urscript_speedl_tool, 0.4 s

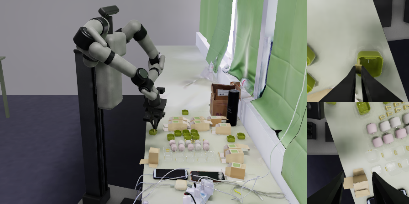R 19 631 1534, 13 91 40, 95 0 -32, 40. L 10 795 1758, 1 100 -2, -89 2 45, 7. Base. Camera 844, 0 34 94, 100 0 0

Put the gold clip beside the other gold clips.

speedl(in_tool([0.000, 0.000, 0.000, 0.00, 0.00, 0.00]), a=5) # right
rq_move(145) # right
speedl(in_tool([-0.001, -0.002, -0.027, 0.01, 0.00, 0.00]), a=5) # left
rq_move(248) # left
set_base([0.000, 0.000, 0.000])
